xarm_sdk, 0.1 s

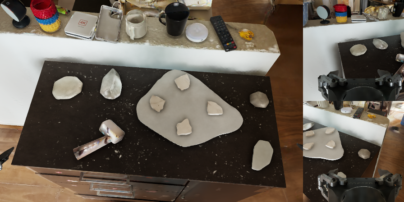R 320 -441 146, 68 38 -62, 47 -88 -2, 102. L 326 448 156, 77 -31 -56, -36 -93 1, 102. Camera 81 24 862, 45 -1 -89, -3 -100 0
right.set_servo_cartesian([320.2, -441.5, 145.5, -177.9, -51.3, 26.3])
right.set_gripper_position(850)
left.set_servo_cartesian([326.5, 448.2, 156.1, 178.9, -56.2, -20.4])
left.set_gripper_position(850)

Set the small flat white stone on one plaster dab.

right.set_servo_cartesian([365.7, -437.7, 122.8, -180.4, -45.2, 36.6])
left.set_servo_cartesian([354.6, 400.9, 136.3, 179.5, -57.0, -22.8])
